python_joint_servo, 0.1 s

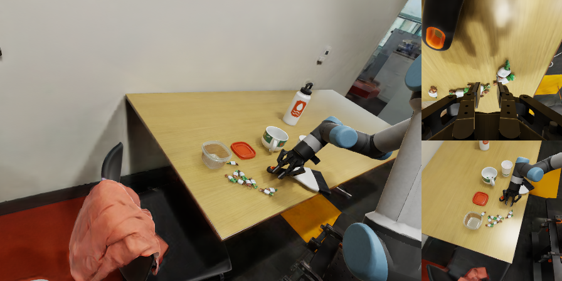R joints -236 -60 114 -120 -63 48, 455 -230 71, 18 56 -81, -94 33 2, 25. Camera 296 644 661, 42 -71 -56, -71 -64 29
arm.servo_j([-4.117, -1.049, 1.991, -2.099, -1.091, 0.839])
arm.gripper.move(0.025)

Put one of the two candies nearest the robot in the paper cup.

arm.servo_j([-4.193, -1.121, 2.158, -2.252, -1.061, 0.928])
